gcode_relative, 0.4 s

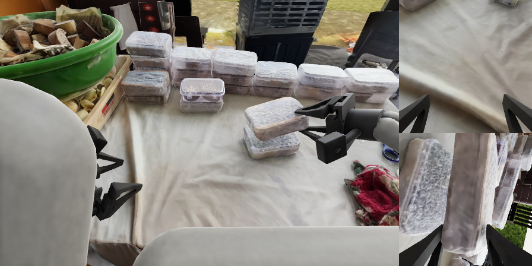R 397 -171 112, 64 60 -48, 35 33 88, 44. L 288 216 63, 56 -63 -54, -75 -67 0, 79. Base. Camera 62 60 416, 70 1 -71, 0 -100 -1

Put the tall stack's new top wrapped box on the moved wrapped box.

T1 G91 G1 X1.2 Y-3.8 Z-1.6 A1.2 B-2.1 C0.2 S0.0
T2 G91 G1 X0.0 Y0.0 Z0.0 A0.0 B0.0 C0.0 S80.1
